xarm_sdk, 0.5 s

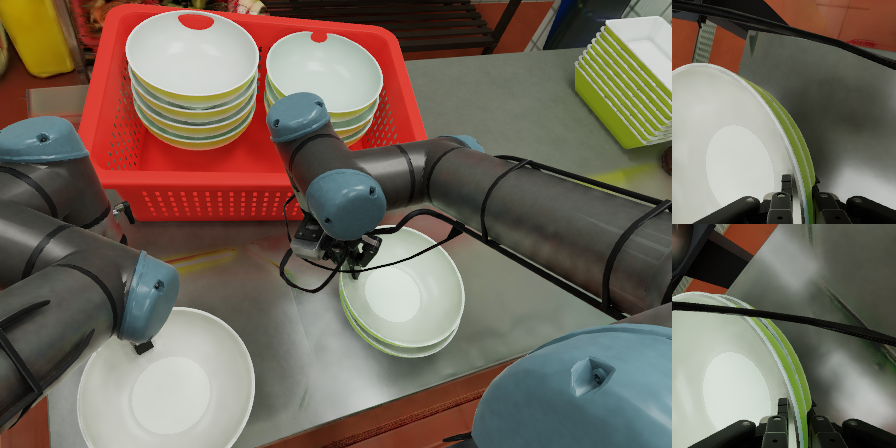R 376 -249 91, -30 -33 -90, 59 67 -44, 14. L 342 84 92, -42 -14 -90, 85 29 -44, 14. Camera 88 16 775, 46 -33 -83, -32 -93 19
right.set_servo_cartesian([376.0, -249.1, 91.4, -153.7, -0.2, 138.7])
right.set_gripper_position(138)
left.set_servo_cartesian([341.5, 83.7, 92.3, -153.9, -0.1, 108.5])
left.set_gripper_position(134)

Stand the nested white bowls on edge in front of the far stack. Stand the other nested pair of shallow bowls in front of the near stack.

right.set_servo_cartesian([376.6, -249.4, 107.1, -153.8, 0.0, 138.6])
right.set_gripper_position(1)
left.set_servo_cartesian([342.4, 83.4, 107.9, -154.0, -0.1, 108.5])
left.set_gripper_position(4)
